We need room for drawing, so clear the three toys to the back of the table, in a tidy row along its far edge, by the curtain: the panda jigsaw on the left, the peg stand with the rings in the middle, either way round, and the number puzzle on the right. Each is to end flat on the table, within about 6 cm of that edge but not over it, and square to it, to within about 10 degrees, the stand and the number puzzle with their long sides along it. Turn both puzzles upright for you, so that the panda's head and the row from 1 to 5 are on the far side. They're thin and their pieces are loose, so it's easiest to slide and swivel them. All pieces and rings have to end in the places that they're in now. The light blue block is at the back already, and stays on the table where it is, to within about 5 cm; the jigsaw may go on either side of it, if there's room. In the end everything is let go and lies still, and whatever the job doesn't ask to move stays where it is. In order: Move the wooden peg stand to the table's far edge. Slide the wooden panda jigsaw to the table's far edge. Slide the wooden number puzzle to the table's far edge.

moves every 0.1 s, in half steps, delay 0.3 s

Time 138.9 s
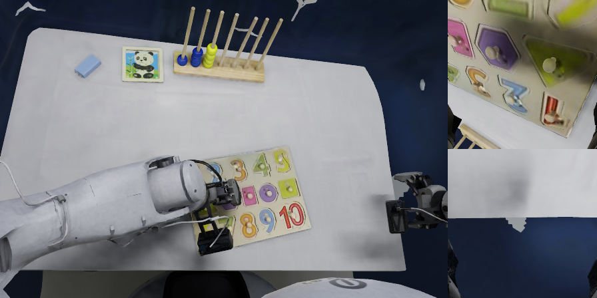C567 R651691294494596529481471594118e682589215 L535708292545589510413546480121e443618253

L563498515
L563500515500502500500e550508532
L561500515e550504534
L557500514
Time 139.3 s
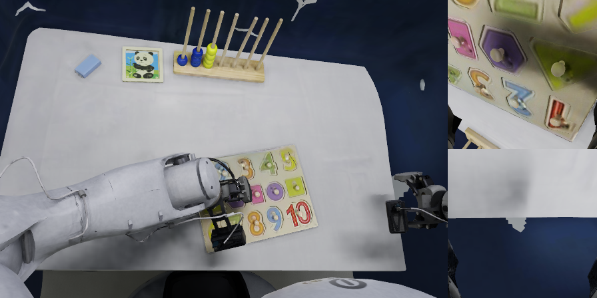C567 R651691294494596529481471594118e682589215 L543709294545589510413546480121e449621256

L559500515
L561500515
L561498515
L561498515500502500500
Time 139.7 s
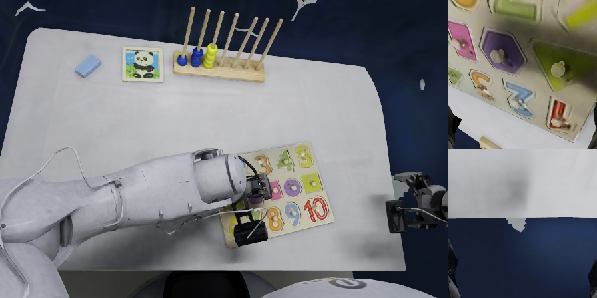C567 R651691294494596529481471594118e682589215 L555709297545589510413546481121e459623262

L561498515e558492526
L561498515e558490524
L557500516
L559500515
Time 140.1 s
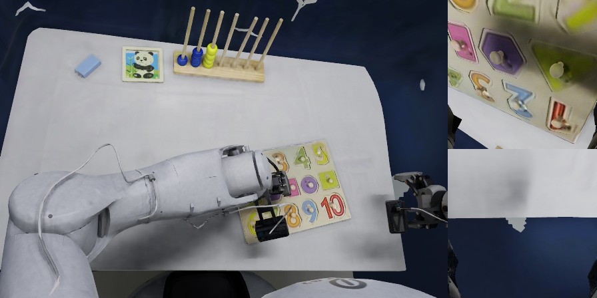C567 R651691294494596529481471594118e682589215 L568709299545589509413546481121e470625265

L559500513500502500500
L500500500
L500500500500500500500
L485512511
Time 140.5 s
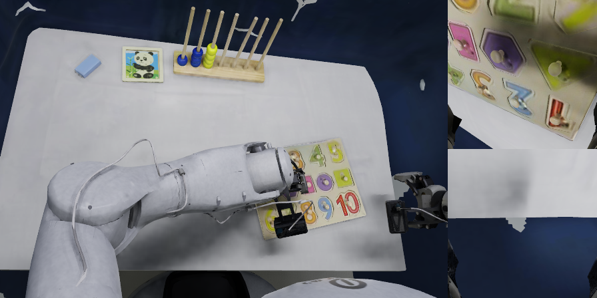C567 R651691294494596529481471594118e682589215 L578709302544589509413545481121e479624269

L508502501
hold
hold
hold
